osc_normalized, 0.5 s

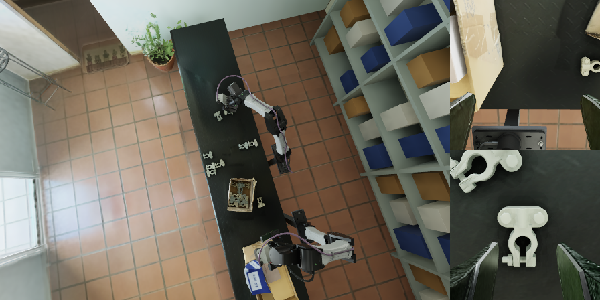R 260 -647 58, 55 -16 -82, -27 -96 1, 48. L 277 175 329, 52 1 -85, -1 -100 -1, 87. Camera 411 -145 1331, -4 -17 -98, -97 25 0

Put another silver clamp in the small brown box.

[-0.002, 0.004, -0.091, 0.002, 0.000, 0.005, -0.12, 0.000, 0.000, 0.000, 0.000, 0.000, 0.000, -1.00]
